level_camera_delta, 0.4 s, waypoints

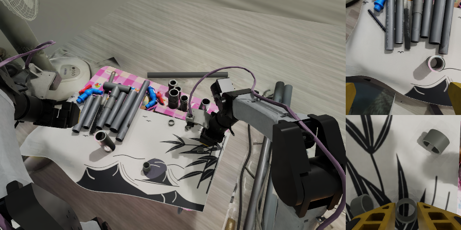R 110 671 363, -31 95 8, 32 2 95, 21. L -309 477 326, 5 89 46, 99 1 -14, 94. Camera 701, 0 83 56, 100 0 0

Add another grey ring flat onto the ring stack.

R355423423507492495489 L500500500
